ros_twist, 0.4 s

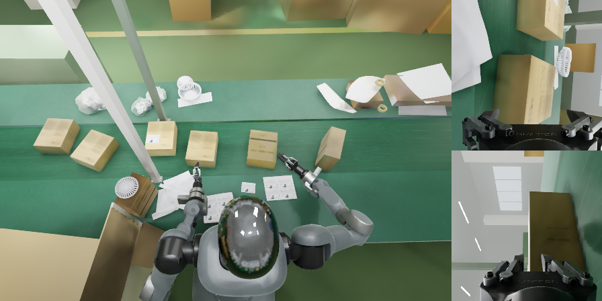R 572 -290 86, 73 68 0, 0 0 -100, 26. L 463 188 139, 90 1 -44, 44 5 90, 102. Camera -96 50 1336, 49 -1 -87, -3 -100 0

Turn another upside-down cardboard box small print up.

right_twist: {linear: {x: 0.029, y: 0.010, z: -0.002}, angular: {x: -0.01, y: 0.01, z: -0.04}}
right_gripper: {position: 0.027}
left_twist: {linear: {x: 0.000, y: 0.001, z: -0.001}, angular: {x: 0.00, y: 0.00, z: 0.00}}
left_gripper: {position: 0.102}
